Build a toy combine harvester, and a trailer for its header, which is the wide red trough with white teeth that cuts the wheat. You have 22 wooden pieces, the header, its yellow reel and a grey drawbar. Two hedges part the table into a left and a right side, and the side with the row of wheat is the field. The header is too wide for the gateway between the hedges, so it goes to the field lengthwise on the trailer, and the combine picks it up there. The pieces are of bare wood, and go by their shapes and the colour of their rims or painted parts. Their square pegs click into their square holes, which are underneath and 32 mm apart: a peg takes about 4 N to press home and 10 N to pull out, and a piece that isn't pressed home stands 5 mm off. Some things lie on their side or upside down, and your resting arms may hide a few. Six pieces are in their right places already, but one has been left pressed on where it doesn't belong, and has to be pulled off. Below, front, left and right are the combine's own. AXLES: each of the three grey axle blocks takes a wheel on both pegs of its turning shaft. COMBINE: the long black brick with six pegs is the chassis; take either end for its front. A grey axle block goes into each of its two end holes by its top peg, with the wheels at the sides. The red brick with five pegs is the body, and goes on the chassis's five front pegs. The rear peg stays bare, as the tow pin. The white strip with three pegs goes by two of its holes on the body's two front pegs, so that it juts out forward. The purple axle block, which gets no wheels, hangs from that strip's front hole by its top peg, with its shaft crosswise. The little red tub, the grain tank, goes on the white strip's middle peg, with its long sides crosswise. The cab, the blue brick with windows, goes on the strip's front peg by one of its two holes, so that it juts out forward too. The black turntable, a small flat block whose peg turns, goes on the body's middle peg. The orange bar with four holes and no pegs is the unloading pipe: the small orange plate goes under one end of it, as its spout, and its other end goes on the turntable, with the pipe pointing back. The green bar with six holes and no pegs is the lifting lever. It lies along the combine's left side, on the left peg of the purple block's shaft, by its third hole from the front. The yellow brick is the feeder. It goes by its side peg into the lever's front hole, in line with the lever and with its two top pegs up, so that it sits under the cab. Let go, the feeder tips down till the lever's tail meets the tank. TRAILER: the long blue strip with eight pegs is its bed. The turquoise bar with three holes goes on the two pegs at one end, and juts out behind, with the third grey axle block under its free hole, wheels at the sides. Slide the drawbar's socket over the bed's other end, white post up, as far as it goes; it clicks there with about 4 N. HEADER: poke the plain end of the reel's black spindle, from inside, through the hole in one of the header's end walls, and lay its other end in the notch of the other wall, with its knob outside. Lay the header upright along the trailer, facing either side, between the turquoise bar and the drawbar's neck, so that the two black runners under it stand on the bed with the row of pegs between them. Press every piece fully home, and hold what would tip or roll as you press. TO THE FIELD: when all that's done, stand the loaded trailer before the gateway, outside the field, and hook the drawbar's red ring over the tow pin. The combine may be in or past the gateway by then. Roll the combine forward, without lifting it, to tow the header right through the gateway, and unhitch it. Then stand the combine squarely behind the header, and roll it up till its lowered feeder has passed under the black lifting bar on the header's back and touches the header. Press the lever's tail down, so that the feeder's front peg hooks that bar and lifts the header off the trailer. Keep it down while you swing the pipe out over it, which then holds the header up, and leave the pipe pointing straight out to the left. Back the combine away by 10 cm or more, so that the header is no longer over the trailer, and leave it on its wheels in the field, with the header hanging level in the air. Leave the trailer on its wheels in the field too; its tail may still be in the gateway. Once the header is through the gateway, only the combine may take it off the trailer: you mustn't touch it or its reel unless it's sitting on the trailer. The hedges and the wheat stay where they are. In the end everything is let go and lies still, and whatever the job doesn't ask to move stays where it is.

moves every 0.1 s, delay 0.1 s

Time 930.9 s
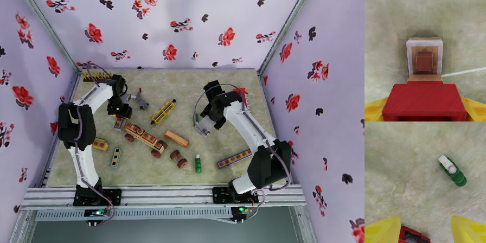C561 R535692360495597524424481562048 L425719379499600500598501481052

hold
hold
R500499502
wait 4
R502495499499505501500 L500492500
R504490498499511503500 L500485500
R506489496498519504500 L498474500500499500490
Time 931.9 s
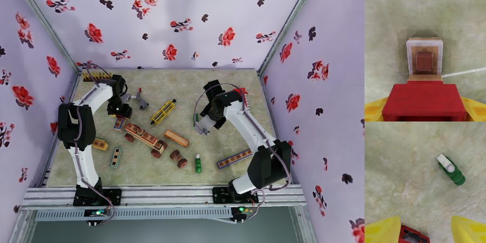C561 R534691361494597524424480562048 L425719379499600500598501481052

R509492494498526506500 L496464500500498500490
R511494492497532507500 L487458499501491500490
R512495492498534508500 L477458495502483500490
R512496493497536508500 L469465488501477500490
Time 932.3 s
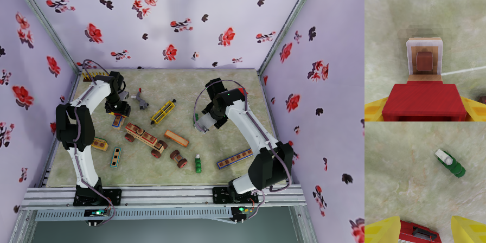C561 R536688360495597525435478573048 L423712379499600499599501484052

R512497493497536508500 L467472486500474500490
R512498493497536508500 L469480485500474500490
R511498493498536508500 L471486482498474500490
R511498493498537508500 L472491479498473500490
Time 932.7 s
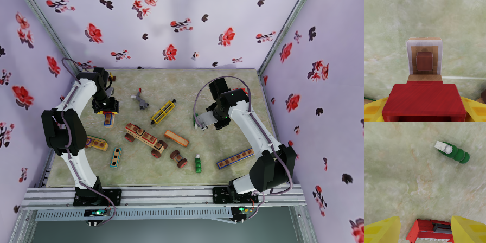C561 R539687358496597525461476589048 L411704375499600501599501513052

R511499493498537508500 L472492480498473499490
R511501493497537508500 L473492479499473499490
R511502493497537508500 L474491481500473500490
R511503492498537508500 L476493480500473499490
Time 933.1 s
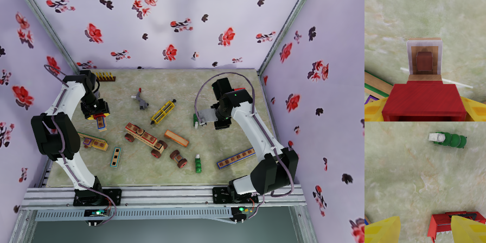C561 R541685358496597525485474596048 L402703370499600500593501536052

R511503492498537508500 L477494480500473499490
R511504492498537508500 L478495480500472499490
R512506491497537508500 L479496481500472499490
R512508491497537508500 L480497481501473500490
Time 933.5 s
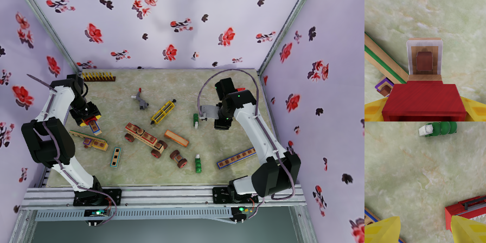C561 R543684357497596527514474596048 L394702363499600499580502560052

R511508491497536508500 L480498481501473500490
R511507491497536508500 L481499481501473500490
R510507492497537509500 L481500483502473500490
R511508491497537509500 L482503483503473500490
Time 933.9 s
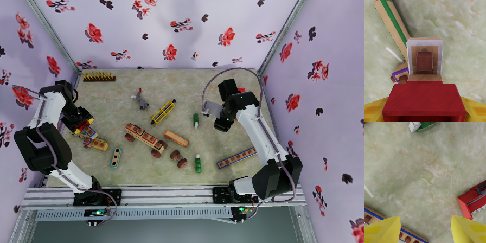C561 R546684355498596526540476588048 L387702355500600497561503579052

R510508491497537509500 L482505483503473500490
R509508491498536509500 L484510486503475501490
R508508492498535508500 L486513491503478501490
R507508493498529507500 L491511497503484501490
